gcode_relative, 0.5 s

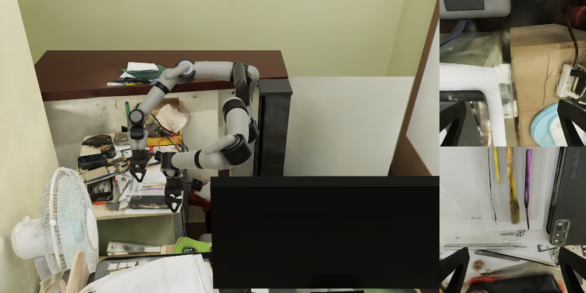R 458 59 88, 1 0 -100, 1 100 0, 86. L 301 232 77, 0 1 -100, 3 100 1, 88. Base. Camera 148 1549 1245, -1 -83 -56, -100 2 0

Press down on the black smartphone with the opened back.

M2
